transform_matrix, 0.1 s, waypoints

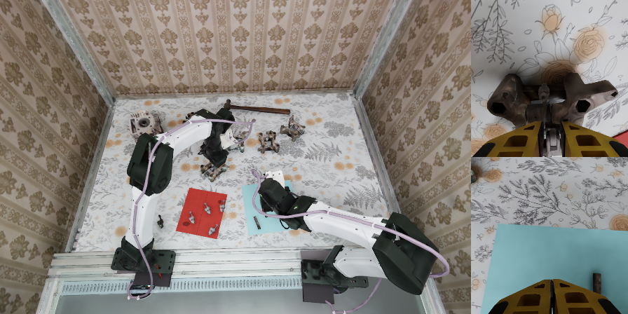R 233 -98 86, 63 21 -75, 27 -96 -4, 0. L 361 102 57, -2 -1 -100, -67 -74 2, 12. Camera -152 -30 946, 52 6 -85, 7 -100 -3
right matrix: 0.730 0.273 0.626 0.233 0.179 -0.961 0.210 -0.098 0.659 -0.041 -0.751 0.086; gripper: 0.000
left matrix: 0.743 -0.669 -0.018 0.361 -0.670 -0.743 -0.010 0.102 -0.007 0.020 -1.000 0.057; gripper: 0.012

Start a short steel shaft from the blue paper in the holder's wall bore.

right matrix: 0.846 0.199 0.494 0.199 0.174 -0.980 0.096 -0.154 0.503 0.005 -0.864 0.059
left matrix: 0.748 -0.664 -0.007 0.353 -0.664 -0.748 -0.002 0.110 -0.004 0.007 -1.000 0.069
